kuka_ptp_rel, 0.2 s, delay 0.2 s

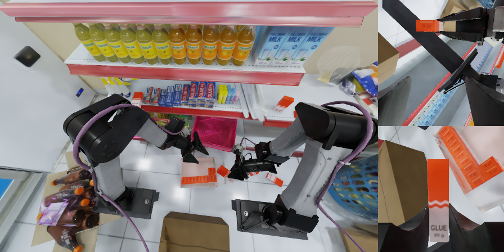R joints -8 136 34 -10 -56 -69, 145 -168 292, -10 84 -53, 71 -31 -63, 22. L joints -29 120 39 20 50 -65, 199 -14 387, -10 -82 -57, 42 -55 72, 72. Camera 58 4 976, 45 8 -89, 10 -99 -4

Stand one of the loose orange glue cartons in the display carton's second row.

R: PTP_REL {A1 -3.27, A2 0.14, A3 -0.15, A4 -1.55, A5 -0.91, A6 -3.09}
R: GRIP(15.6)
L: PTP_REL {A1 -1.94, A2 3.76, A3 2.05, A4 3.53, A5 -1.25, A6 -1.76}
L: GRIP(72.3)
